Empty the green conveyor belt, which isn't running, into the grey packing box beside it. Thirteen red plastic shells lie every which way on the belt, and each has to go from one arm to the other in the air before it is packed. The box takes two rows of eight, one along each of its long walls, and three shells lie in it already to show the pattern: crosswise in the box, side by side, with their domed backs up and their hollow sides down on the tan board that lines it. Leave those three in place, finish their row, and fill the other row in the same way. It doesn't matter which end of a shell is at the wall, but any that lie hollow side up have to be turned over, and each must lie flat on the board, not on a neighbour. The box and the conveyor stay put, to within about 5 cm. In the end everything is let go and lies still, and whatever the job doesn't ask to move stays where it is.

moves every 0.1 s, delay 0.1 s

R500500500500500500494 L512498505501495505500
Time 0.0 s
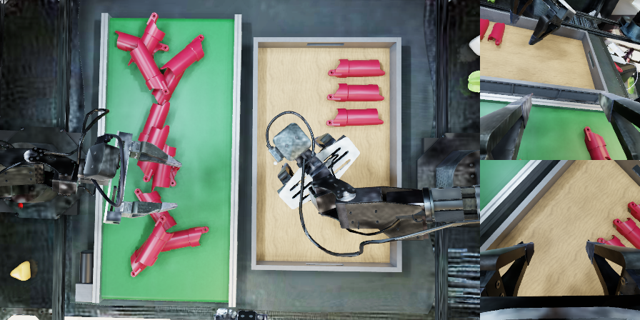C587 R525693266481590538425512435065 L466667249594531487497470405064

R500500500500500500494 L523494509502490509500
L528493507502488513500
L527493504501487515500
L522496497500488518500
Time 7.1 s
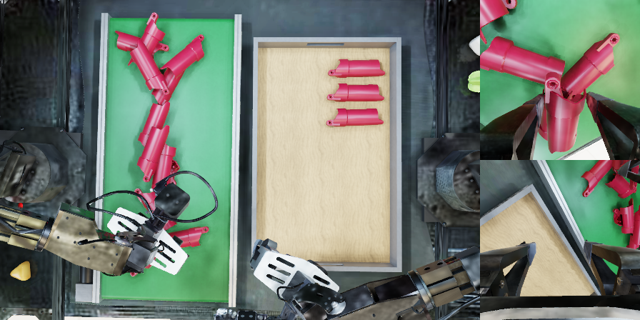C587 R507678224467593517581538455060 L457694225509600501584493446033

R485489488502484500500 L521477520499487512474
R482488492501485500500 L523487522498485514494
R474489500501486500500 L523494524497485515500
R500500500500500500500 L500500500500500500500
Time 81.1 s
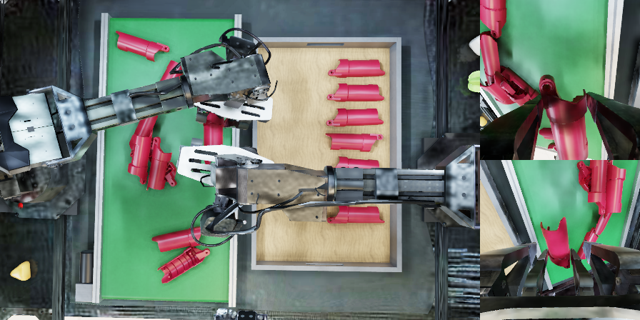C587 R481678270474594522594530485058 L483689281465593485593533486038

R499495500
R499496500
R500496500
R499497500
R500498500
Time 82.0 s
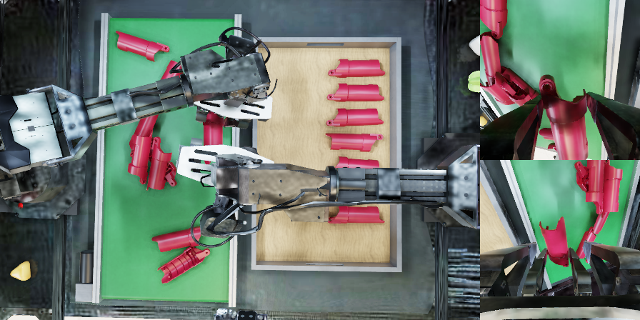C587 R481677270473594522594531485058 L482689282465593485593533487038

hold
R502505499500495500500
R504508497499489501500
R502523497498489500500
R498535499498492499500
R497535500499496498500
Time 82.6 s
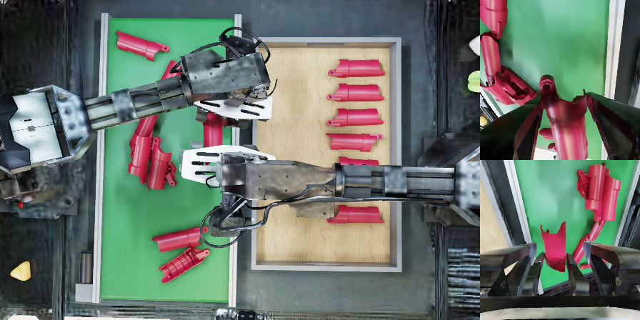C587 R480679269468593518594533495058 L482689282465593485593533487038

R497532499500498497500
R498522499
R499515500
R500512500
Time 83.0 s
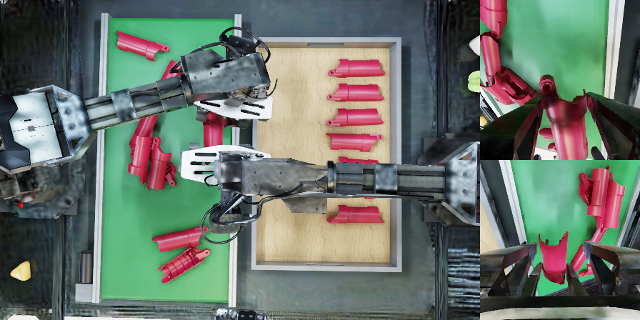C587 R478684269467593517594534497058 L482689282465593485593533487038

R500510500
R501509499
R500509500
R501508500
R500508500
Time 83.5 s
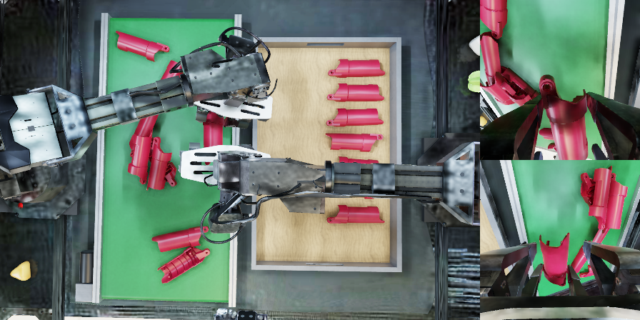C587 R478685269468593517594533497058 L482689282465593485593533487038

R500507500500500499460
R500504500500500500460
R500503500500500500460
R500502499500500500464 L502501499
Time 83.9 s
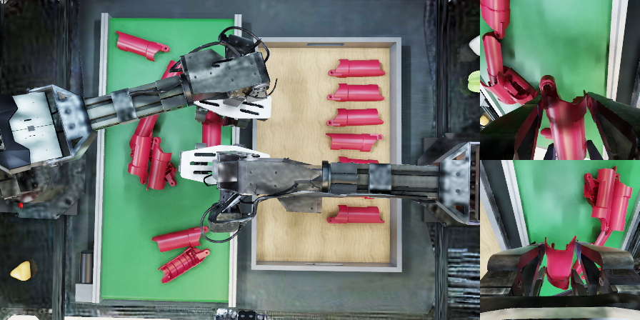C587 R479687269469594517595531497037 L482689282464592485593534486038

R500502499500500500464
R500502499500500500464
L501500499500500500527
L500500499500500500527
R499506490499501500490 L505489508501500499523
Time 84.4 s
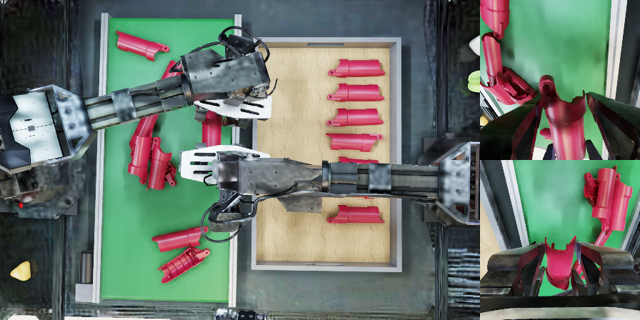C587 R478687269469593517595532498037 L482689282465592485593533487050

R501511482 L508477517501499499505
R501511479498502499490 L507477517
R511506475495507497490 L495484524503492500500
R519500475492514496490 L487489528506486500500
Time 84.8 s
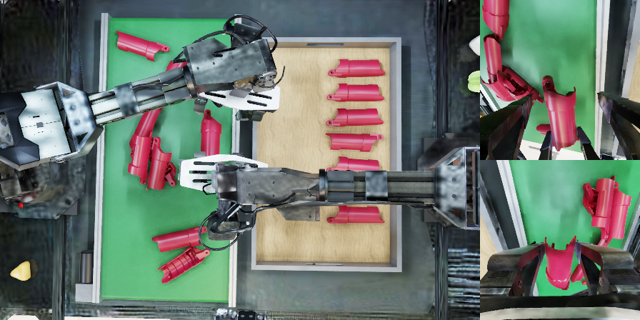C587 R478690264469594516595532495037 L486683286468594486594531489063

R527498474490518494490 L482492530507481500500
R529496472490519493490 L479494530508480499500
R531494472491519493490 L478498527508480499500
R532496472491519493490 L478500527508481499500
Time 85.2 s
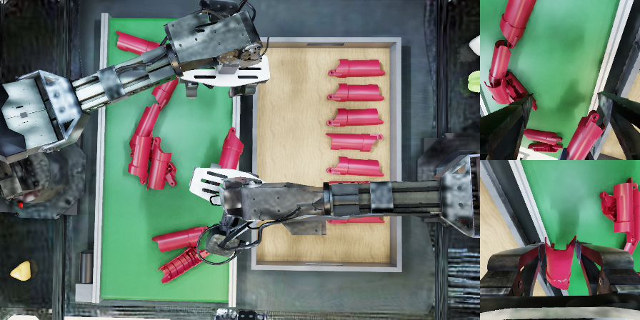C587 R487692256479597512593523471037 L482682295472595487595530512063

R533496473492519492490 L477500525507482500500
R533496474493519492490 L477501524507482500500
R534497474494519491490 L476500522507482500500
R534498475494520491490 L476500521507482499500
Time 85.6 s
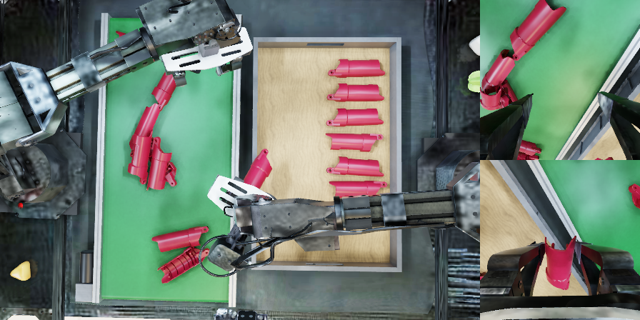C587 R498693247491599507584511447037 L476683304477597489590526536063

R535498476495520490490 L475501520506483500500
R535499477496519490490 L476502520506483500500
R536499478497519490490 L475502518506484500500
R536499478498519490490 L475502518506484500500
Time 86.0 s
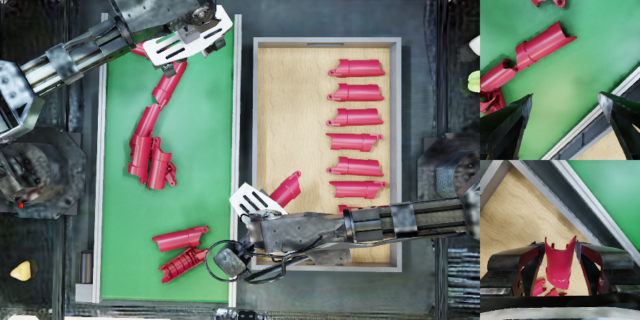C587 R510695239503600502568499427037 L469683311480598492580520556063

R536501479499519490490 L475503516505485500500
R536502480500519489490 L475503516505485500500
R537502482501518489490 L475503514505485500500
R537503483501518489490 L475504513505486500500
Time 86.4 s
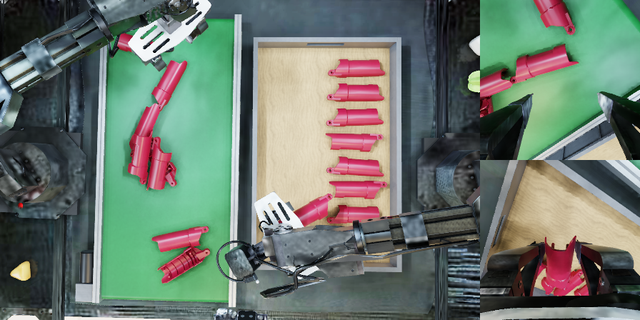C587 R522696232515599499547492412037 L462684317484599495568515572063

R537503484502518489490 L476504511504487500500
R537503484503518489490 L476506510504487500500
R538503485504517489490 L477507509503487501500
R537502486505517489490 L477508509503488502500
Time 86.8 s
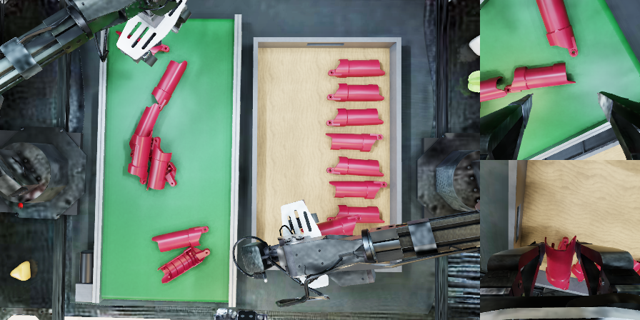C587 R535698226527596497524491403037 L456685321486599499555509583063

R536507487505516488490 L477507508503489502500
R534512490506515488490 L477507506503489501500
R525521493505510491490 L479506506503490501500
R517526496503505494490 L481505505502492501500
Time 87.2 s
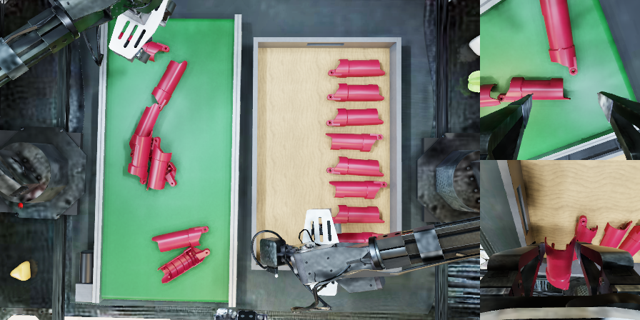C587 R546701221537593497503495400037 L450687324487599501543504590063

R512528497502503495490 L484504503501494501500
R509519499502502496490 L487504502501496502500
R508516499501501497490 L488504501500497502500
R507514499 L489503501500497502500
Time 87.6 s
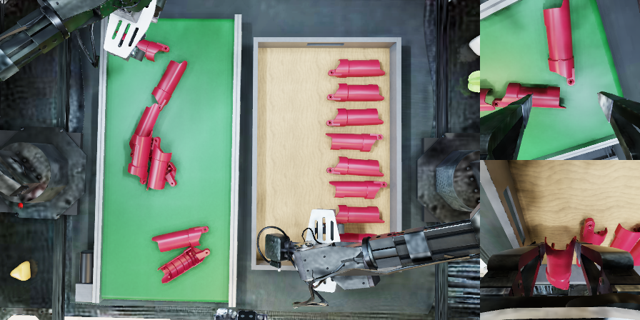C587 R548708220540592497498497400037 L447687326488599503536502593063

R507514499 L488503501500496501500
R507513500 L488503501500497502500
R506510500 L489503501500498502500
R507509501 L490504500500498502500
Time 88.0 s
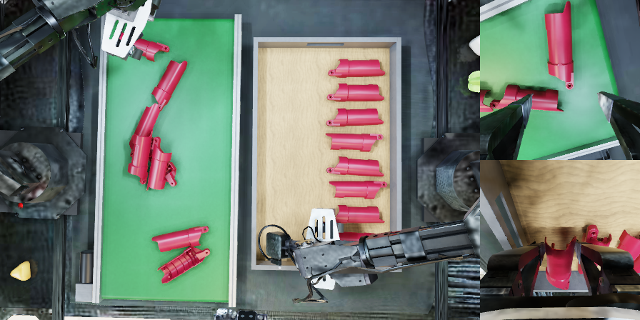C587 R549713220540592497498497400037 L446687326489599503533501594064

R507509501 L488504501500497502500
R508510501 L488504501500497502500
R507508501 L488504501500497502500
R507505502 L490504500
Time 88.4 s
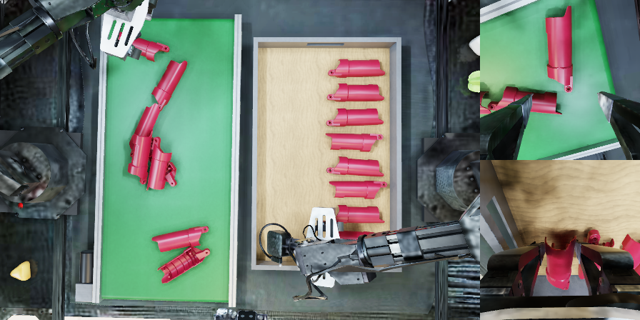C587 R550715221540592497497497400037 L444688327489599504530499595064

R506502501 L491504499
R506502500 L493503499
R505501500 L492503499
R506501501 L493503499
R504501501 L493503499
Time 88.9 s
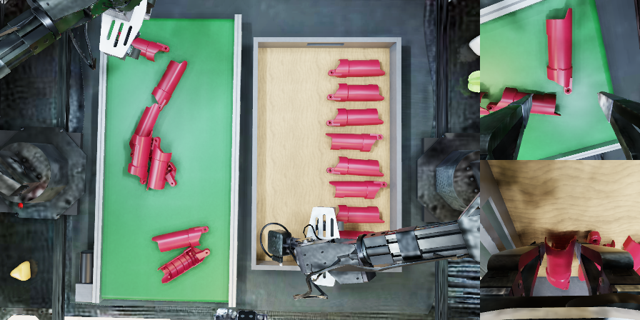C587 R550716221540591497498498400037 L444688327489599504529499596064

R503501500 L494503499
R502500500 L496501499
L498501499
hold
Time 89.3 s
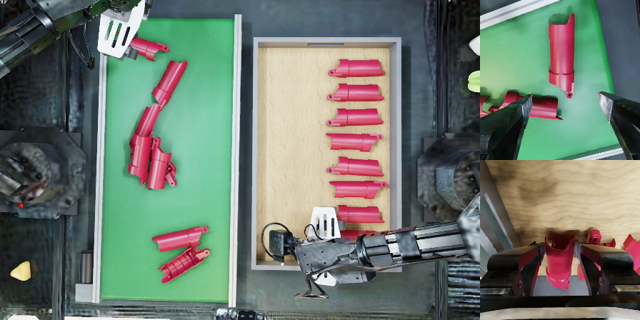C587 R551716221542591497498498400037 L442688327487599504528500596064

hold
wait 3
R500499500500501500514 L492510503497502494492
R500499500500501500507 L485520505493503488492
R499498500500500501505 L478528509493501483495
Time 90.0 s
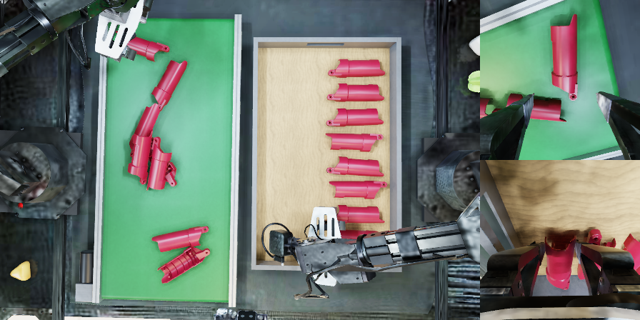C587 R551716221542591497498498400041 L441690327491600501531502595059

R499497500 L476530510494498480500
R494483498499500502500 L484534507496497484500
R491469497499500504500 L491538504497496489500
R489470497499501505500 L498529500498498494500
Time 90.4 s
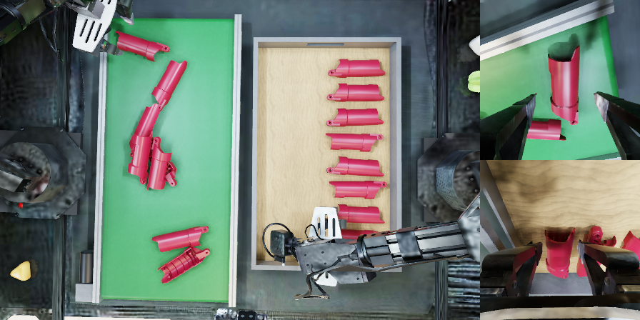C587 R552714221543590497499498400044 L432701330510599495531502595056

R485467501498498506515 L503522498498500497500
R483464506497495507515 L506519497
R482464508497494507510 L506517496
R476471513497490508500 L505516496
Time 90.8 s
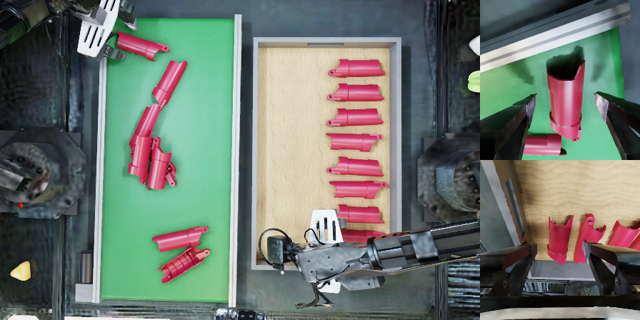C587 R549705221539592497503496400057 L432708330514599494531501595056

R470479516497486509500 L504515497
R466485518497483510500 L503508499500500500500
R465490519497483510500 L502502500501499500500
R465492520498483510500 L502502499
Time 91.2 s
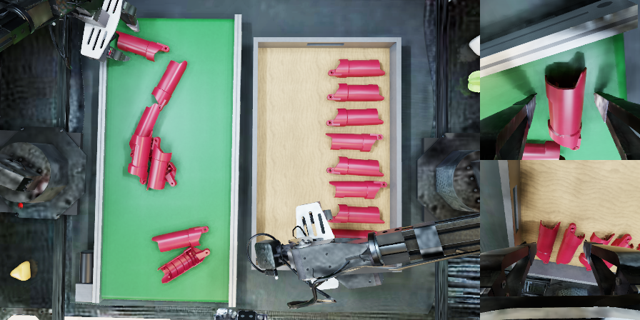C587 R540699227532595500523492403058 L433710330514599495530501595056

R465493520498483510500 L502502499
R465492520499483510500 L503502499
R465491521500483510500 L502502498
R466490521500483510500 L502502498
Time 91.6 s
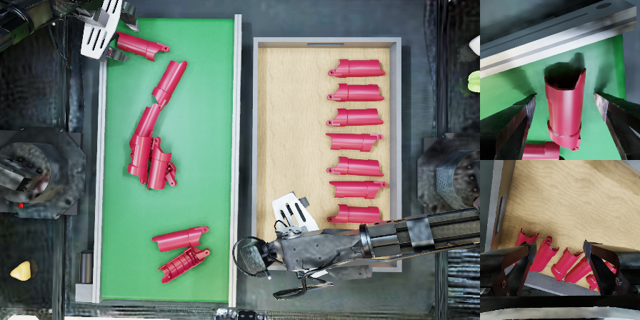C587 R530698234523597504546493411058 L432710330514599495530500595056

R467489522501483509500 L502503498
R468489522501484509500 L503502498500501500460
R469488522502484508500 L502502498499501500460
R469488523502484508500 L501500499499500500460
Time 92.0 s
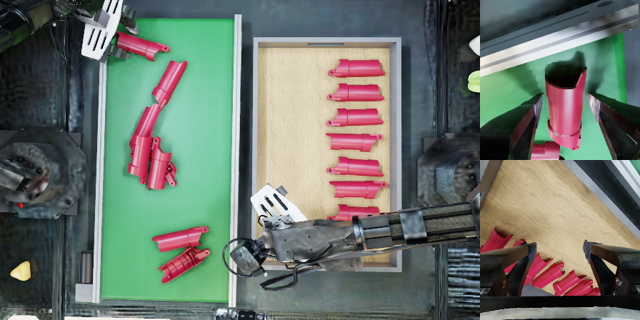C587 R520696241514599509565498424058 L433710330514599495530500595040

R469487524503484508500 L501500500499500500464
R471487523503485508500 L500500500500500500464
R472486524504485507500 L500501499499500500464
R473486523504486507500 L503485503501500499490
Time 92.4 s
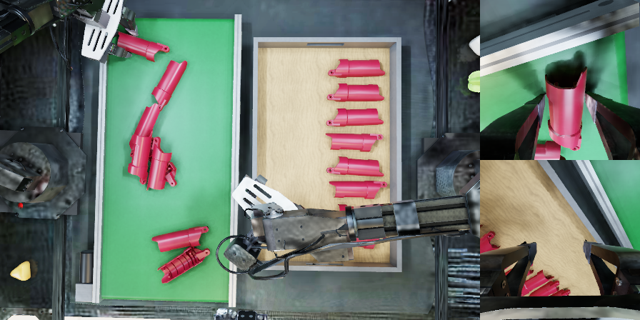C587 R511693249505599514580504440058 L433710330514599495530500595037

R475487523504487506500 L506471506503500498490
R480489517503491505500 L507470508503500498490
R481488518503492505500 L515468504503506499490
R480486518504490505500 L522467498501512501490
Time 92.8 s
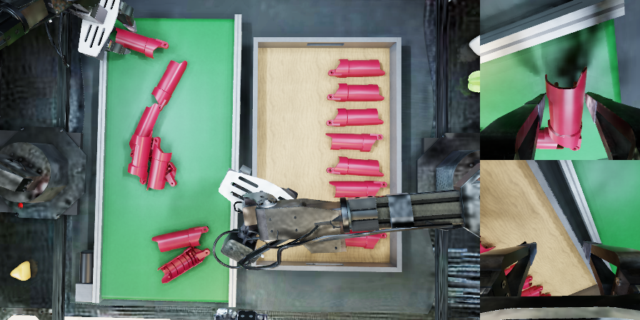C587 R504691255499598519589509455058 L434704330514599496530500595037

R483488516503492505500 L522470498501512500490
R482487519504491505500 L526478495500515501490
R480486521505489505500 L530484494500519503490
R478484523506488505500 L535488489499522504490
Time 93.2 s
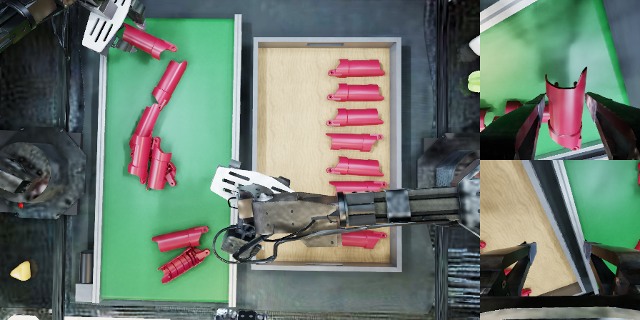C587 R499689260494597523594513468058 L442697328512599493544501590037

R478482524506488505500 L538489486499523504490
R480483525506488504500 L537488485499523504490
R480482524507488505500 L535488485500522504490
R482483523507489504500 L535487483500522504490
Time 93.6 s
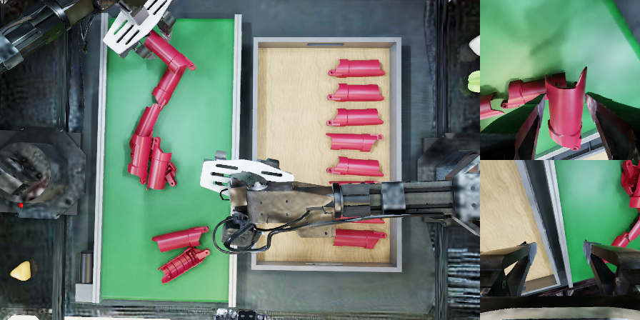C587 R493685267488595528598517486058 L455694322503599489566506574037

R483484522507489503500 L535487481500522503490
R485486522507489502500 L534487480500522503490
R485487522507489502500 L533488478500521503490
R486487522506491502500 L528489477500520504490
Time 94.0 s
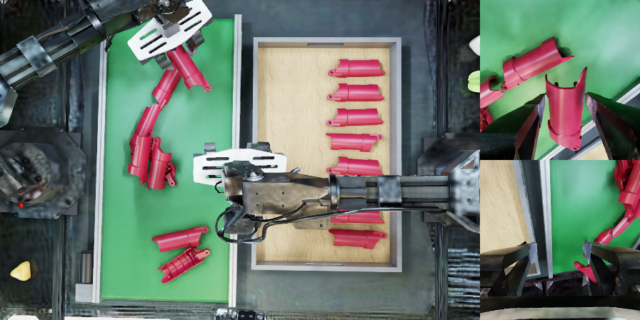C587 R488682273483593533599517503058 L466691314495599488583511555037

R486488523505493503500 L525490476500519505490
R490489518503496503500 L517492485500513503490
R490490518503497503500 L514492487500511502490
R490491518502498503500 L513491490500510501490
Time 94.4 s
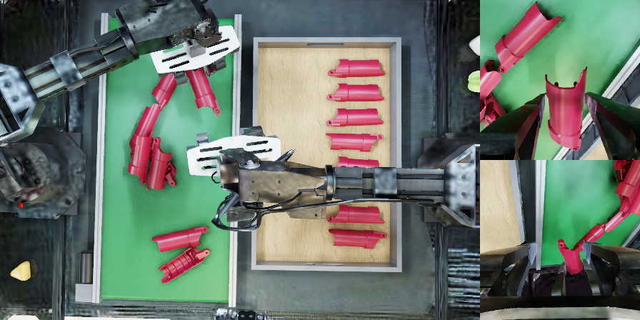C587 R485680278480591536598516513058 L474690305487598489592516537037

R491492518502499503500 L512491489501510502490
R492492518502499503500 L513493488501509501490
R493491512501500503500 L509494493500506500490
R494493512501500503500 L507493497500505500490
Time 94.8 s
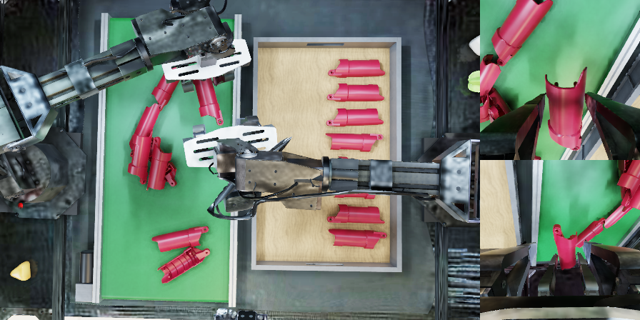C587 R483680282480591537597515516058 L478689300483598490594519527037

R494493512501501503500 L506493498501504500490
R495494514500501503500 L506493497501504500490
R494494513500501503500 L508493495501505499490
R494493514501501503500 L508493495500505500490
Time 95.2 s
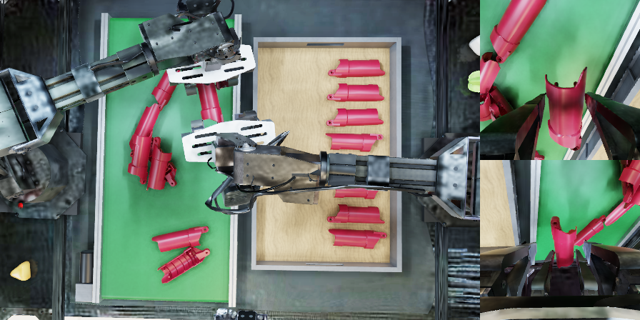C587 R483681285479590537597515517058 L479689299481598491595521523037

R494494512500501503500 L507493496500505500490
R495492510500501503500 L506494498501503499490
R496492508500501503500 L504495500
R496492506501501503500 L503494502
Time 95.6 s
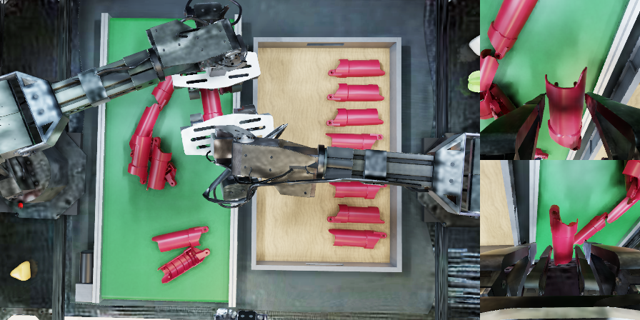C587 R482682287479591537597515517058 L480688297480598491596522519037

R496492505501501503500 L503494503
R496492504 L503494502
R496493504 L502495503
R496492503 L501496502
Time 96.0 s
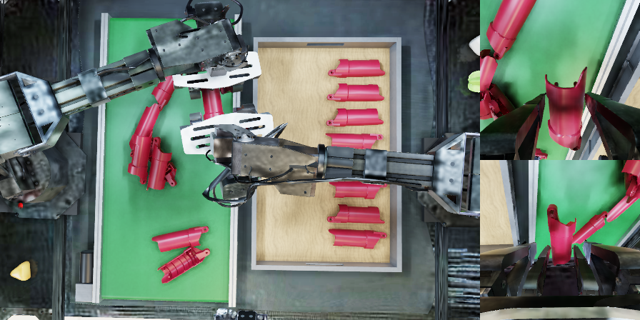C587 R482681287479590538597516517058 L481688297480598492596521519037

R498495503 L500498501
R499497502 L500498500
R500499502
hold
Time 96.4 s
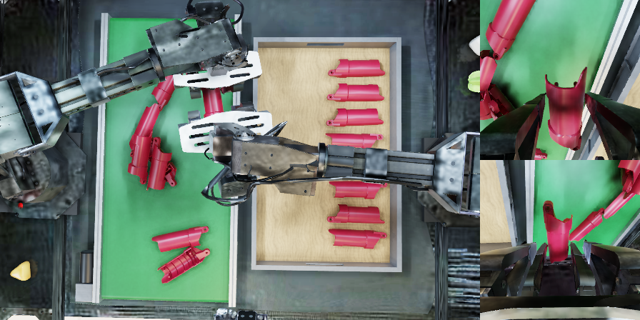C587 R481680288478590538597517516058 L481687297481598492596520519037

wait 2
R500512500499500503500
R500524499499500506500
R500532500499499504500
R499531500
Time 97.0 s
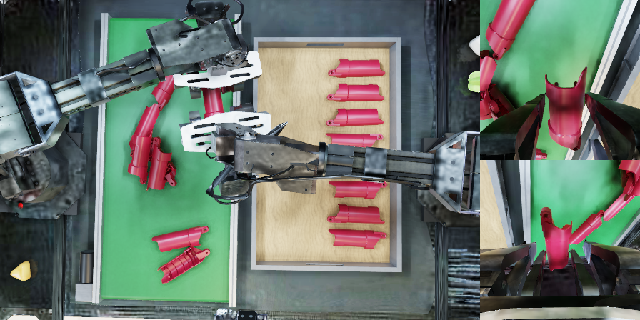C587 R480685288474589537596522516058 L481687297481598492596520519037

R498522500
R499519500
R499511500500500499500
R499506500500500500500
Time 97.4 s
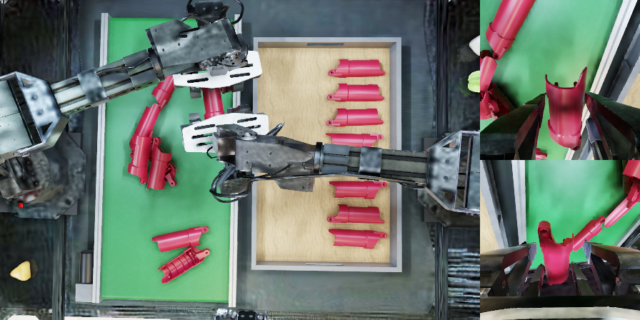C587 R478690289471588537596524517058 L481687297481598492596520519037

R500504500
R500503500
R502505499
R502504499
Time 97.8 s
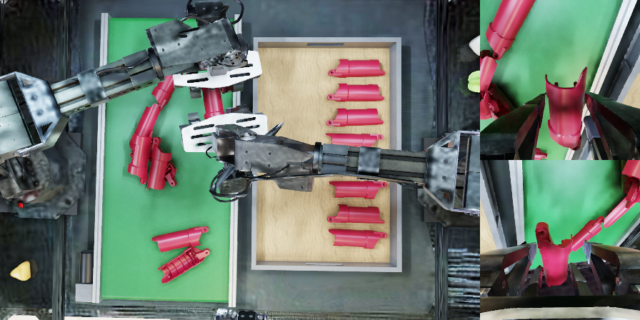C587 R478690289471588537595525517058 L481687297481598492596520519037

R501503500
R501504499
R501504500500500499460
R501503499500500499460
R500502499500500499460
R499501498500500500460
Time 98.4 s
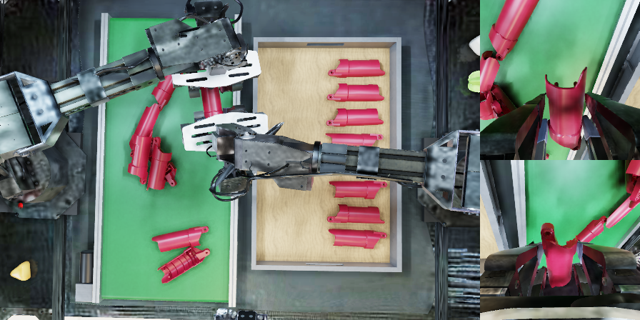C587 R478691289472588537596524517040 L481687297480598493596521519037

R500502499500500500460
R499501499499500500460
L501500500499500499528
R499501498 L501500500499500500528
R500509492 L501491506500500500524
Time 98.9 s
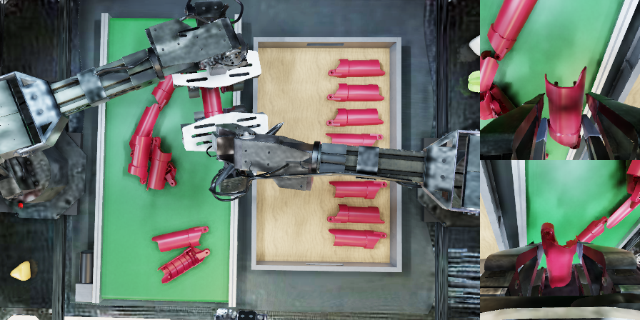C587 R478692289472589537596523516040 L481687297481598492596520519049

R501514486499502500490 L499483512500499501505
R513511497497509500490 L488478515501502500500
R524505511495516499490 L476479517500505500500
R532500523494521499490 L464487516501509498500
